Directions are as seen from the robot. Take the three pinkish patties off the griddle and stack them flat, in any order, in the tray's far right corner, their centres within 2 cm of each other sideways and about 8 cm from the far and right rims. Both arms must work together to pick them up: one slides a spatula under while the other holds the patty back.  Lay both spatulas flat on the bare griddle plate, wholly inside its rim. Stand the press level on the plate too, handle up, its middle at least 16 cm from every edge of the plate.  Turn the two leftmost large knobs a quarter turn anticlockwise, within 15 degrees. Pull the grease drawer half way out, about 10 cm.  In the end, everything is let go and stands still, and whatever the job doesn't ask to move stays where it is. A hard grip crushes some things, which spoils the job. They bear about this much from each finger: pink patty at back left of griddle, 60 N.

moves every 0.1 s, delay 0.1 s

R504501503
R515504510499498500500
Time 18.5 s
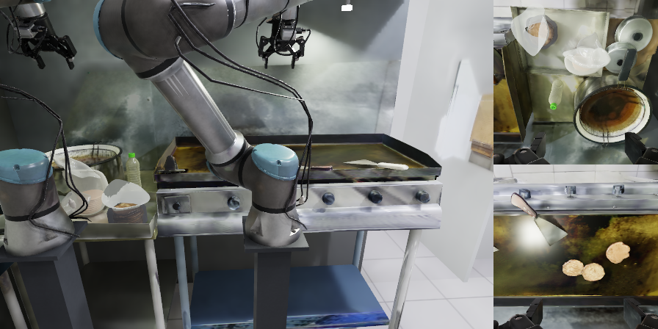C521 R528513516498588548400500495088 L344513505495588547400499492087

R532508520498496499500
R554515533497493499500
R577523543497491499500
R600535551496488499500
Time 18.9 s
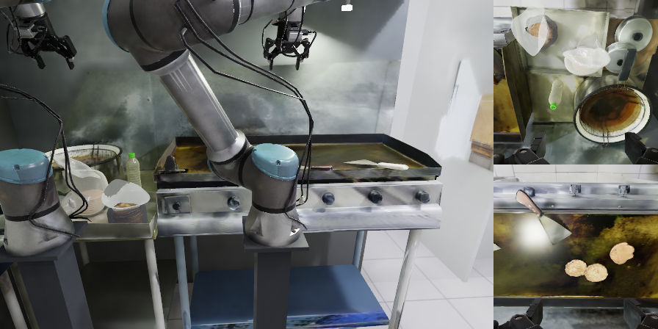C521 R537515521496588546400501491088 L344513505495588547400499492087

R621548554497487500500
R599541542497489500500
R612554539498488500500
R624567534499487501500
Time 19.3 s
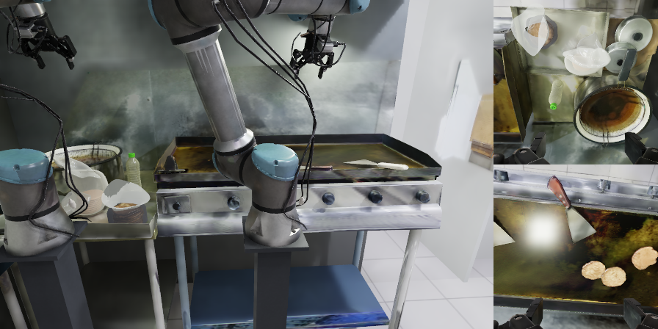C521 R559524532492590544402500482088 L344513505495588547400499492087

R601557525499489501500
R615572521500488501500
R585556513500491501500
R600572508501490501500
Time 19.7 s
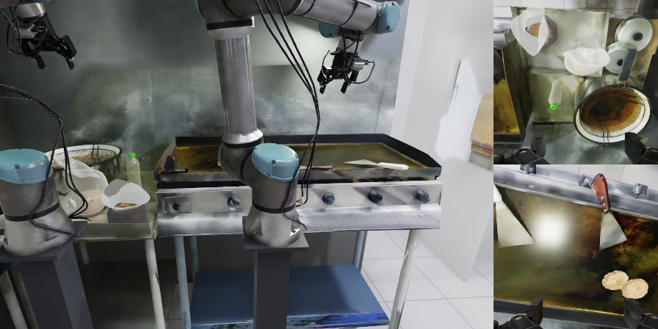C521 R585539539488590542404499473088 L344513505495588547400499492087

R611588501502489501500
R591574499502491501500
R598588493503490501500
R597595486504490501500
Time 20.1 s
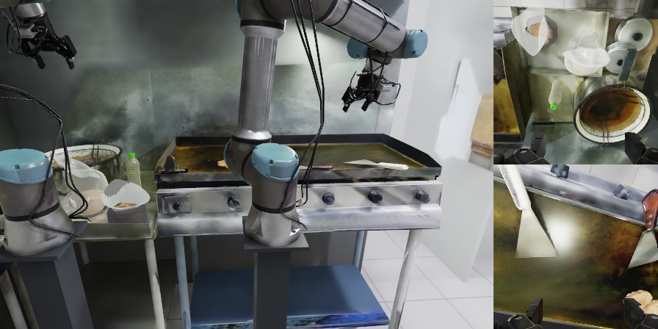C521 R609557540483590541406499465088 L344513505495588547400499492087

R576577487503492501500
R575582482504492501500
R567579480504492501500
R559574480504493501500
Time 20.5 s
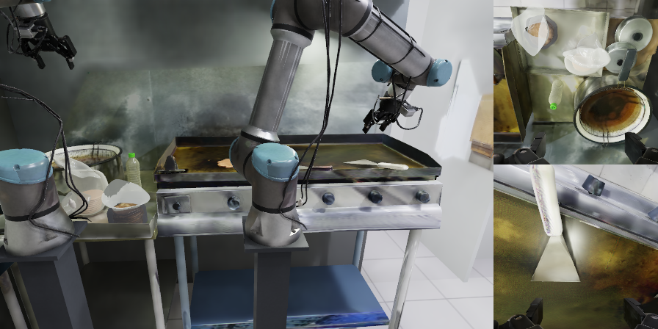C521 R629577537479588542409499458088 L344513505495588547400499492087

R547561483503494500500
R531542488503496500500
R519525492
R510513496
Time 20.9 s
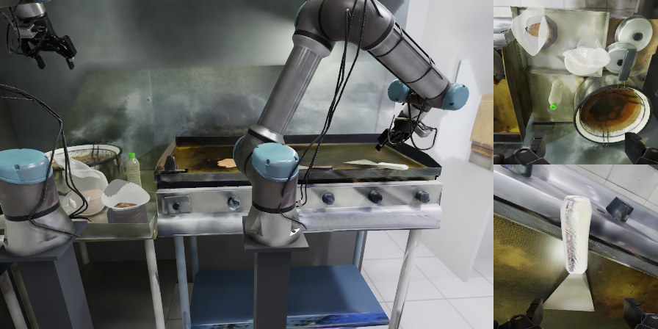C521 R641592533477587544412500453088 L344513505495588547400499492087

R505506498
R503503499
R502501500
hold
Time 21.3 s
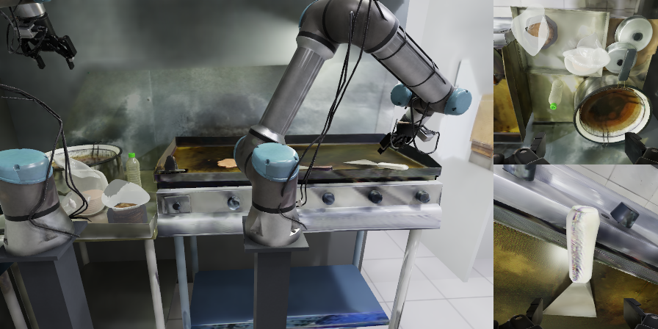C521 R642594532476586544412500453088 L344513505495588547400499492087

hold
hold
hold
hold
R499505500492501496462
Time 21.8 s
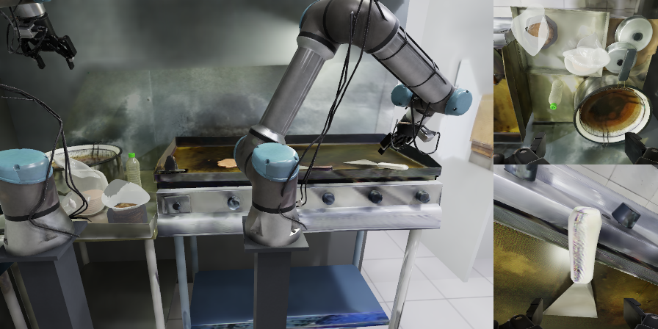C521 R643594532476586544412500453088 L344513505495588547400499492087

R499510500485501492462
R499514500478501489462
R500516501474500486490
R500517501471500485472
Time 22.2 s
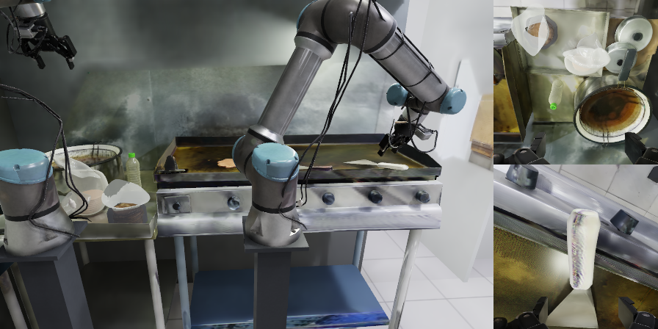C521 R642597532482593533412500453064 L344513505495588547400499492087

R500518501470500484486
R500519500477500487500
R500519500484501491500
R500519500491500495500
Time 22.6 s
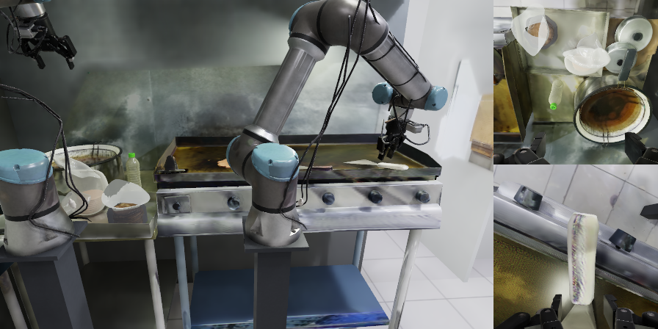C521 R642601532493599512412500453050 L344513505495588547400499492087

R500519500496500497500
R500518500
R499517500
R499513500
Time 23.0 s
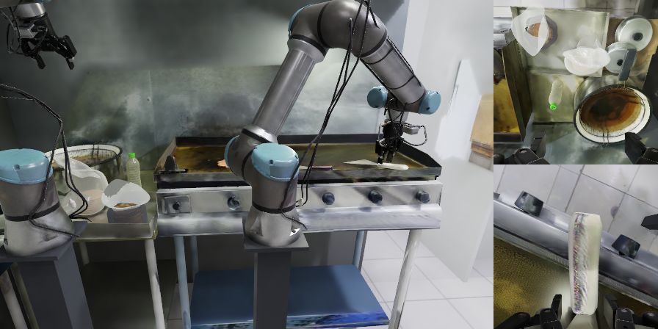C521 R643605532496600508412500453050 L344513505495588547400499492087

R499509500
R498505500
R498503500
R498502499499500500460
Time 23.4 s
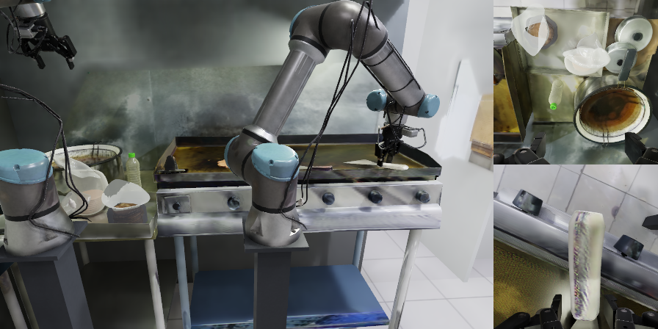C521 R643607532496600508412501453050 L344513505495588547400499492087

R499501499499500500460
R499500499500500500460
hold
R500499500500500500460
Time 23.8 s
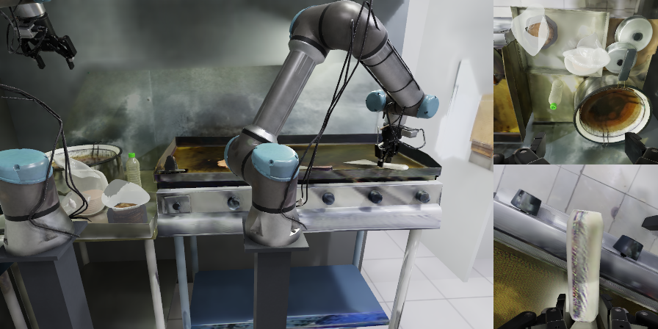C521 R642608532496600508412500453034 L344513505495588547400499492087

R500499500500500500466
R500499500500500501466
R500499500500500501466
hold
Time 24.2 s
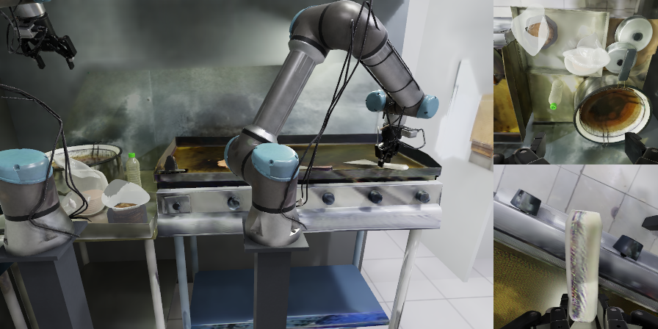C521 R642608532496600508412500453034 L344513505495588547400499492087

hold
R502499500
R502499500
R502484500
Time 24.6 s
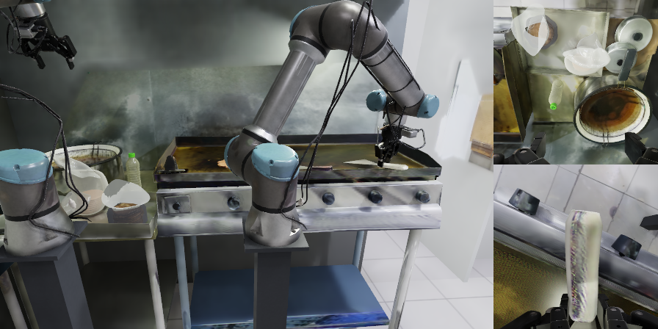C521 R642608532495600508412499453034 L344513505495588547400499492087

R501469500
R500470500
R500474501
R500484501
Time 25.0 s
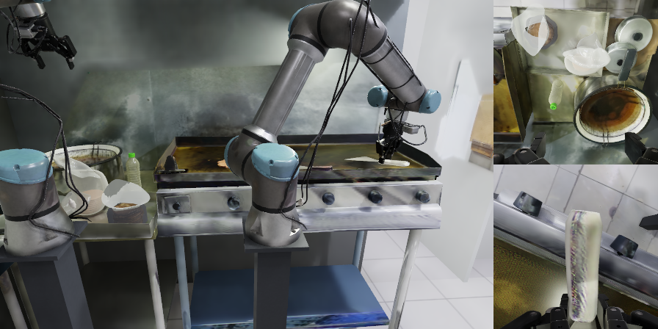C521 R643602532495600508412499453034 L344513505495588547400499492087

R500491501
R500495500
R500497500
hold
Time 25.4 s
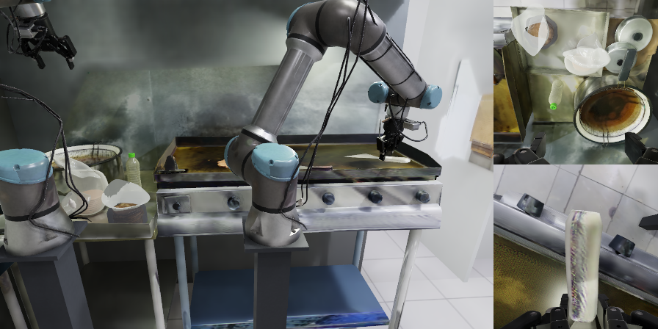C521 R643600532495600508412499453034 L344513505495588547400499492087

hold
hold
hold
hold
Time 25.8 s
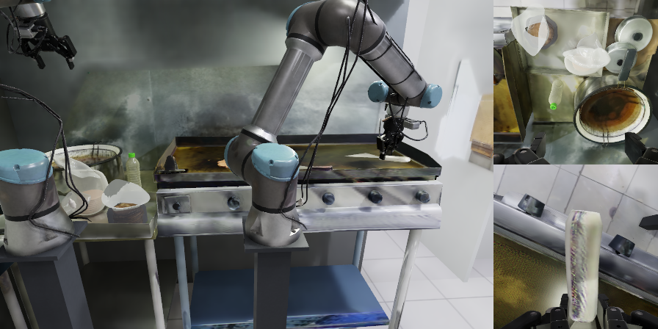C521 R643600532496600508412500453034 L344513505495588547400499492087

hold
R499503514501503499490
R497508541503508499490
R496510555504510500490
R497509550503509500490
R498507536502506500490
R499504521501504500490
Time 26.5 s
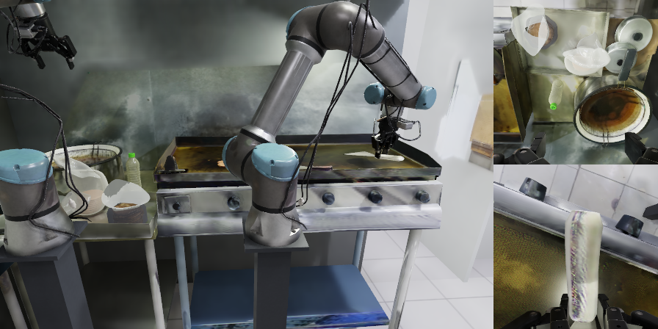C521 R642602543497599511408501460034 L344513505495588547400499492087

R499502511
R500501506
R500501503
hold
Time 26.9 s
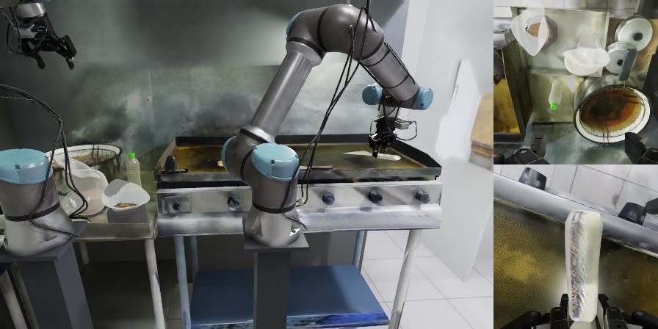C521 R642602546497599511408501461034 L344513505495588547400499492087

hold
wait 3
R499502504501502500490
R496508517503507501490
R492515533506515501490
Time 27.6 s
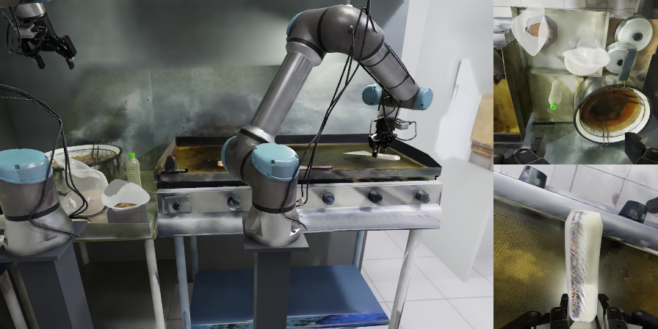C521 R642602546497599511407502462034 L344513505495588547400499492087

R487522547508521502490
R485524553509523502490
R486521547508521503490
R489515534506515502490
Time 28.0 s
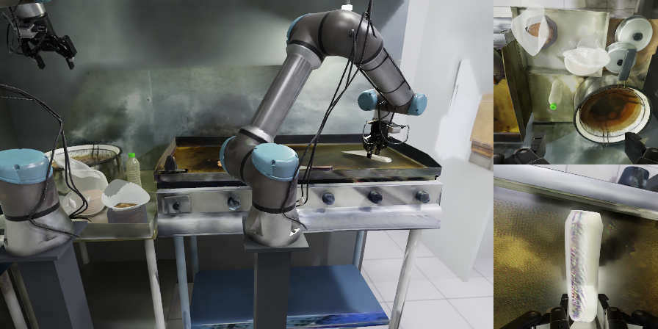C521 R639607557498598518402502478034 L344513505495588547400499492087

R493509521504509502490
R496505511502505501490
R498502505
R499501502
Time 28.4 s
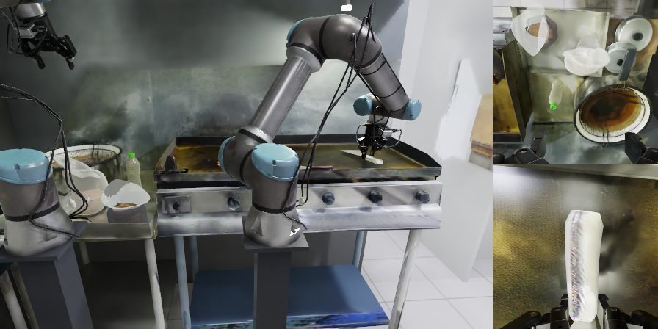C521 R637610562498598522401501486034 L344513505495588547400499492087

hold
hold
hold
hold
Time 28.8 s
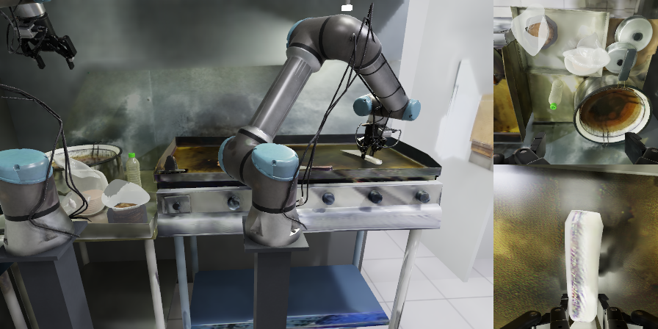C521 R637610563498598522401501487034 L344513505495588547400499492087

R500505500
R500510500501500500490
R500515500
R500517499502500500490
R500515499
R500511499501500500540
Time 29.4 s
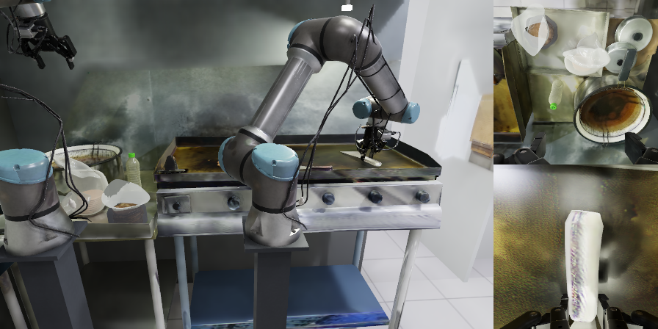C521 R637612563499597523401502487034 L344513505495588547400499492087

R500507499501500500540
R500504499500500500540
R500503499500500500540
R500502498500500500540
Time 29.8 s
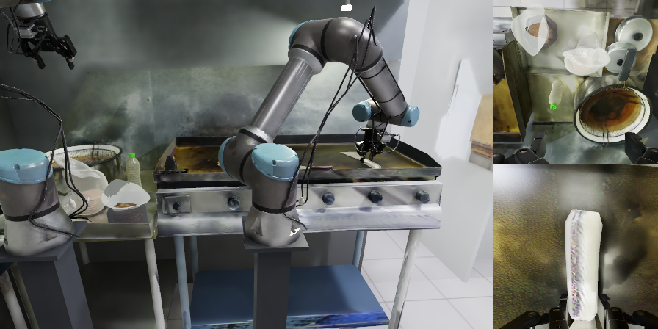C521 R637614563499597524401502487051 L344513505495588547400499492087

R500501498500500500537
R500501498500500500522
R500500499500500500514
R500500500500500500513
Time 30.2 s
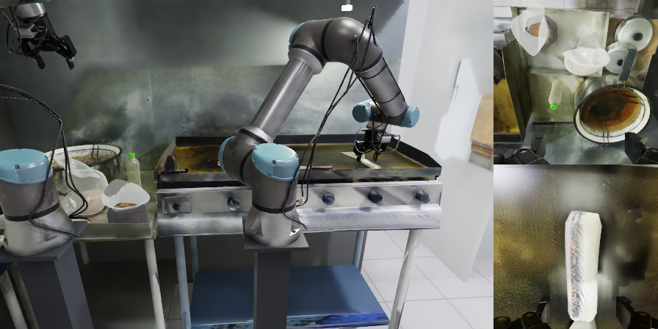C521 R637615563499597524401502487078 L344513505495588547400499492087

R500499500500500500505
hold
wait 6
R501482501
R501465501
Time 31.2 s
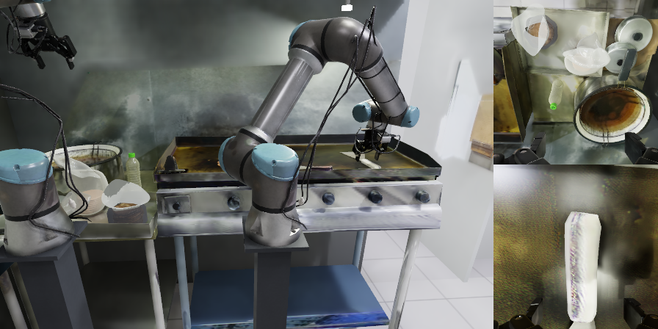C521 R637615562499597523401502487088 L344513505495588547400499492087

R501466501
R500473500
R500484500
R500492500
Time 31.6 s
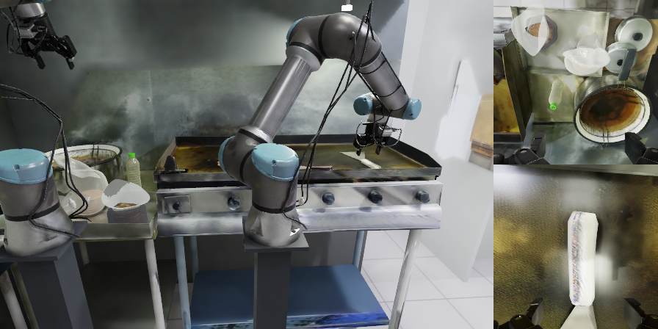C521 R637607562499597523401502487088 L344513505495588547400499492087

R500496500
hold
hold
hold
